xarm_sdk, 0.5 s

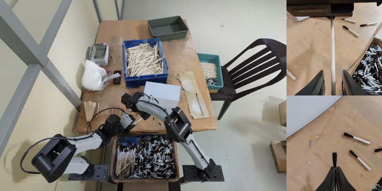R 338 -13 62, 27 -34 -90, -77 -64 1, 4. L 258 82 68, 51 -63 -59, -78 -63 1, 25. Camera -98 -2 952, 54 2 -84, 1 -100 -2
right.set_servo_cartesian([337.5, -13.4, 62.0, 179.4, -25.6, -50.0])
right.set_gripper_position(37)
left.set_servo_cartesian([258.1, 81.8, 67.5, 179.4, -54.0, -50.4])
left.set_gripper_position(218)

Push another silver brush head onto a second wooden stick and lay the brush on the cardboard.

right.set_servo_cartesian([342.0, -103.8, 82.7, 182.8, -25.1, -42.5])
right.set_gripper_position(0)
left.set_servo_cartesian([277.9, 87.0, 117.6, 179.9, -57.7, -46.7])
left.set_gripper_position(222)
